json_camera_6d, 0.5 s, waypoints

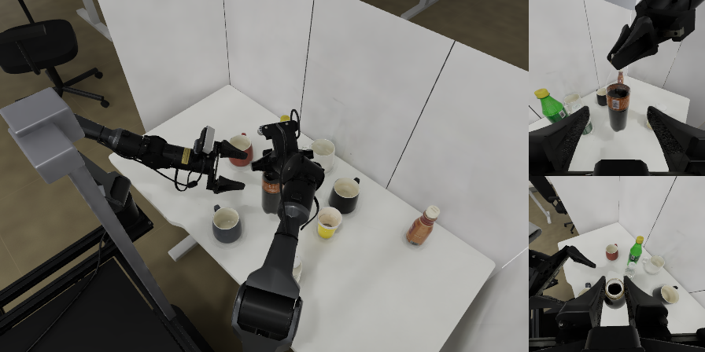R 24 -53 883, -23 -22 95, 96 -21 19, 28. L -60 -15 931, 96 20 20, -3 79 -61, 94. Camera 1010, 0 -61 -79
{"right": {"position": [0.024, -0.053, 0.883], "rotation": [-0.155, -0.952, -0.264, 0.960, -0.209, 0.187], "gripper": 0.028}, "left": {"position": [-0.060, -0.015, 0.931], "rotation": [0.279, -0.582, -0.764, -0.034, 0.789, -0.613], "gripper": 0.094}}

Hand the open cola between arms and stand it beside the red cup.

{"right": {"position": [0.022, -0.062, 0.873], "rotation": [-0.155, -0.942, -0.298, 0.960, -0.215, 0.179], "gripper": 0.025}, "left": {"position": [-0.058, -0.017, 0.929], "rotation": [0.270, -0.586, -0.764, -0.033, 0.787, -0.616], "gripper": 0.093}}
